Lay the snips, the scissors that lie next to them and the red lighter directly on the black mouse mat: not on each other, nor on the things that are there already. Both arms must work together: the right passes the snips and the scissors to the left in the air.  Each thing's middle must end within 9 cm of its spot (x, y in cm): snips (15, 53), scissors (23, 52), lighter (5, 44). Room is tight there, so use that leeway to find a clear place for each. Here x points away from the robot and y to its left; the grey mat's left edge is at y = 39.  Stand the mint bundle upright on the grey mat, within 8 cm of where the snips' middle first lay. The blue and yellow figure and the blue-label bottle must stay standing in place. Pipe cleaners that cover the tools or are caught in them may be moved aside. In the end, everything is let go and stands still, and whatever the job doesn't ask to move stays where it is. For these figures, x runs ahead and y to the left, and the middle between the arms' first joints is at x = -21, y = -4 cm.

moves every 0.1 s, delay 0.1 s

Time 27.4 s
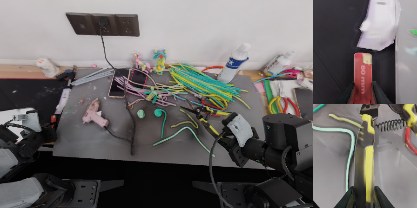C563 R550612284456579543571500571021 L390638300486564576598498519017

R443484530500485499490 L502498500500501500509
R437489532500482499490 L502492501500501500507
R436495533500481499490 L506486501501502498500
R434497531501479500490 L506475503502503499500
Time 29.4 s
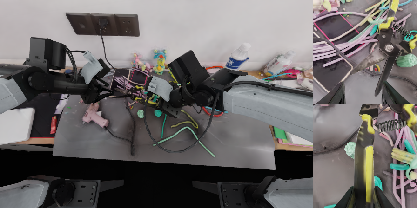C563 R501609308442580516527501596021 L466601322559574534554495416040

L562489511505517499500
L544490509505510499500
L532489511506506498500
L516487512506501498500
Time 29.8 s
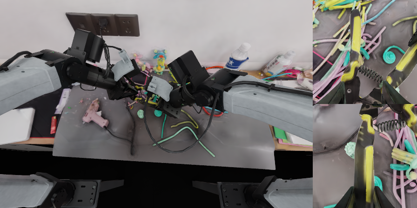C563 R501609308442580516527501596021 L484602322563574523539495408040

L507486512505499498500
L502485512504499498500
L502485512505499498500
L502485511505499498500
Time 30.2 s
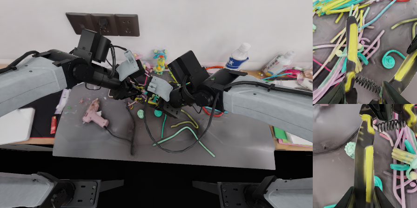C563 R501609308442580516527501596021 L485602322563574523538496408040

L501486510504499498500
L501487509504499498500
L500492507
L500496503
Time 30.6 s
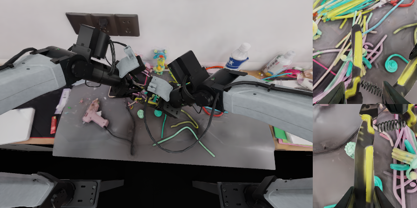C563 R501609308442580516527501596021 L486599324564572526538499408040

L500498501
L500498501
L500498501
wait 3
L505504503
L510508507500501500500
L515516510
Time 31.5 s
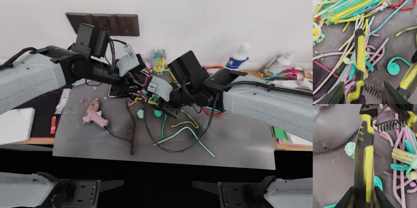C563 R501609308442580516527501596021 L487598326565571528539500408040

L519522510497501501500
L518523508497501501500
L516521507
L514517505
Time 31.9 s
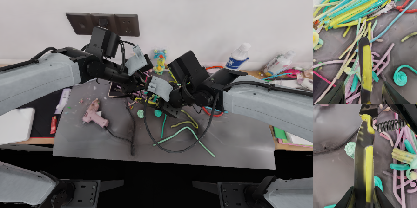C563 R501609308442580516527501596021 L492604330565571526538499407040

L513516503
L511515502
L510515502
L506512500
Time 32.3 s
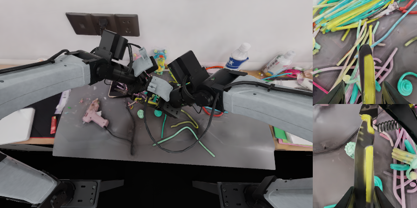C563 R501609308442580516527501596021 L496608332566571526538499407040

L504509499
L502506499
L502506499
L502506499
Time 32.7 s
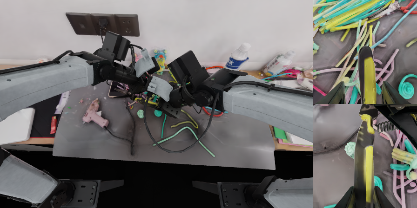C563 R501609308442580516527501596021 L497608332565571526538499408040

L502506498
L501505498
L500503499
L500502499
L500502499
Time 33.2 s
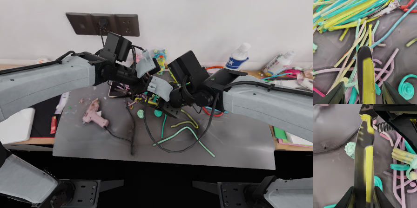C563 R501609308442580516527501596021 L497609332565572525538499407040

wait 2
L500501499500500500460
L499501500500500500460
L499501500500500501484
L498501501500500501484
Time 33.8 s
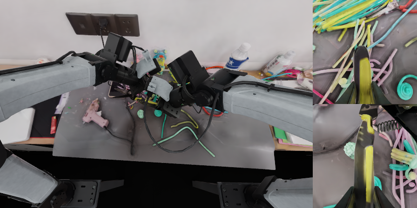C563 R501609309442580516527500596021 L498609331565572525537498407016

L498501501500500501484
L498501501
L498501501
L498501501
L499501501
R500500499500499500522
R500500499500499500522
R501500500500500500517
L502495499
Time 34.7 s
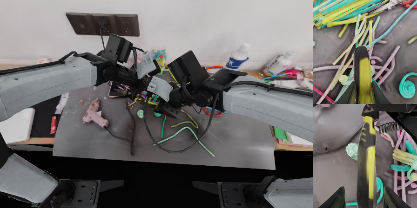C563 R501609308441579515526501596041 L497612332563574525539498408016

R502500501 L503493499
R502501501 L503493499
R507494500 L502493499
R511488499 L502493499
R516481500 L493493499
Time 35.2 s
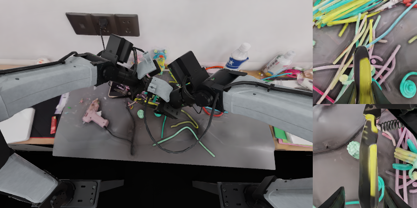C563 R502609306443581513526503596041 L497612332563574525538498408016

R518472503503501501500 L483493499
R525478512503503499500 L465492499501499498490
R529486521503504497500 L450492499
R539494532502506494492 L436495495501491499490
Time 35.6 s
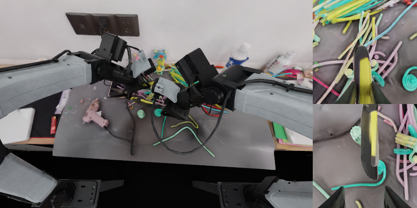C563 R510608306447584511528505596041 L488610333564573526540498408016

R547498539502507491492 L429499493501485499490
R553508544502507490492 L426502491500476498490
R557519545501506489500 L426502494500470498490
R551525539502504491500 L426504493498465498490
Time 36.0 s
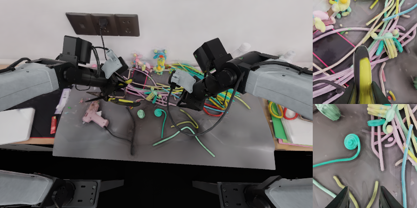C563 R527611316457589512537505593030 L465608332558570541558500419016

R543525534503501494500 L423507494497462498490
R530518526504499496500 L421509494497460498490
R523516519503499497500 L420511494497460498490
R514509513503499498500 L420511493497459498490
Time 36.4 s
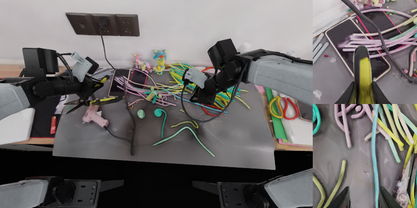C563 R537618324461591513538503592030 L440608331539568561584500446016

R510506508 L420511492497459498490
R507504505 L420511492497459498490
R507504505 L420511492498459498490
R507504505 L419512491498458498490
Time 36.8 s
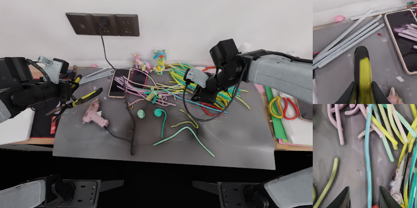C563 R538619325461591514537501593030 L415608331513568573599498484016

R507504505 L418513489498458498490
R505504504 L417519489498459497490
R503502502 L417527490497460497490
R502501501 L420535492497463497490
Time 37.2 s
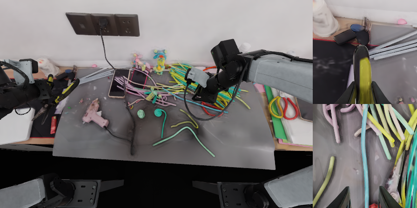C563 R539620326462591515538501593030 L390611330485566573597497523016

L423536495498467498490
L432533498499473499490
L442530499499477499490
L457523498499483499490
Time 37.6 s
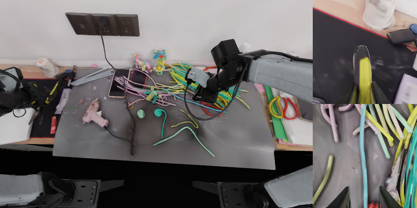C563 R540620326462591515538501593030 L369622330467567566588496548016

L466518497499486500490
L477510496500489501490
L485505496500492501490
L490504495499493500490
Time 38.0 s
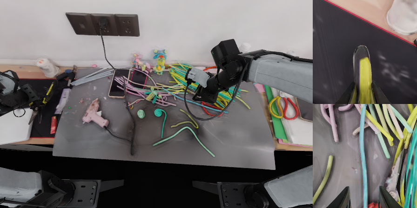C563 R540620326462591515538501593030 L363625331463568564585496553016

L490503495499494500490
L490503495499494500490
L491505494499494500490
L493505495499495500490
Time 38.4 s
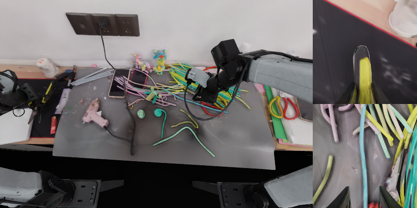C563 R540620326462591515538501593030 L361625330461567563583496555016

L496504496499497500490
L498501498
hold
hold
